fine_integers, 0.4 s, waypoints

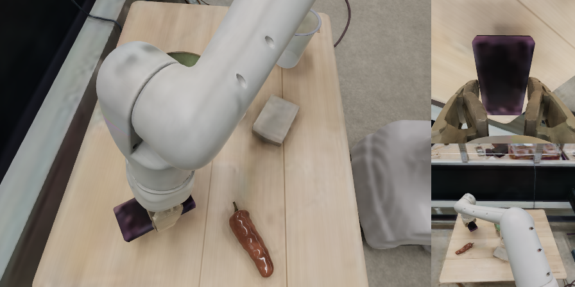R 726 223 84, 22 14 -96, -54 84 0, 62. Camera 614 338 554, 3 -46 -89, -100 -7 0
72622,22343,8373,-8168,27619,1082,6204

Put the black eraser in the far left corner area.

77480,23709,4926,-8180,27656,1045,2117
